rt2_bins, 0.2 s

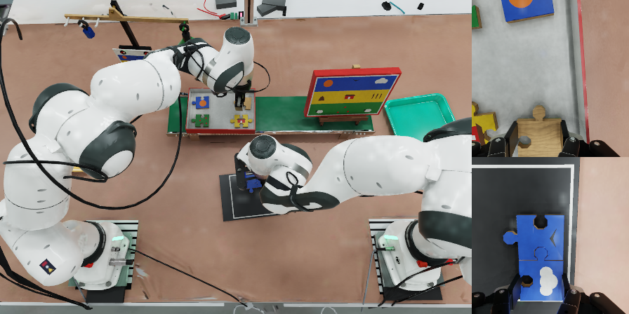R 221 -48 16, 0 -6 -100, 100 10 -1, 51. L 508 35 92, 0 0 -100, 99 -13 0, 51. Camera -39 29 1042, 32 3 -95, -1 -100 -3

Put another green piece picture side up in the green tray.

0 128 128 128 128 128 128 69 128 128 139 128 128 128 226
